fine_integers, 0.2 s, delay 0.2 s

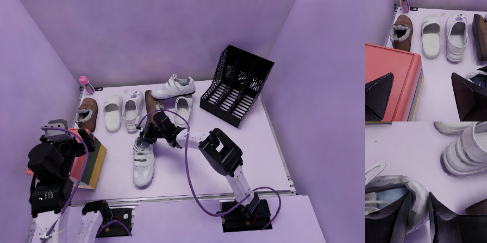R 353 155 80, 22 90 -37, 98 -21 6, 24. L 244 334 312, 96 13 -24, 13 -99 -1, 82. Camera -100 -49 924, 53 0 -85, -5 -100 -3
35260,15546,8009,-16601,-13953,-11804,2446,24406,33447,31236,-24016,-1410,-18810,8240

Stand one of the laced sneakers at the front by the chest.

34870,15683,7505,-16803,-13751,-11575,0,24405,33447,31227,-24016,-1410,-18810,8240
